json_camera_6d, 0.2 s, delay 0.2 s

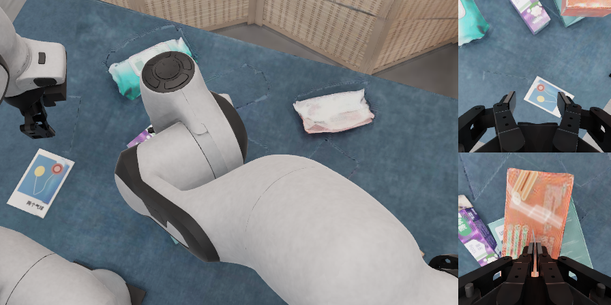R -75 15 888, 1 36 93, 23 91 -35, 3. L -342 -68 867, 0 37 93, 12 92 -37, 55. Camera 1006, 0 -38 -93
{"right": {"position": [-0.075, 0.015, 0.888], "rotation": [0.973, -0.218, 0.076, 0.230, 0.906, -0.354], "gripper": 0.003}, "left": {"position": [-0.342, -0.068, 0.867], "rotation": [0.993, -0.109, 0.045, 0.118, 0.923, -0.367], "gripper": 0.055}}

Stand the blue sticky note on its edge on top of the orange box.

{"right": {"position": [-0.081, 0.013, 0.895], "rotation": [0.966, -0.240, 0.095, 0.258, 0.894, -0.366], "gripper": 0.000}, "left": {"position": [-0.342, -0.068, 0.867], "rotation": [0.993, -0.109, 0.045, 0.118, 0.922, -0.368], "gripper": 0.056}}
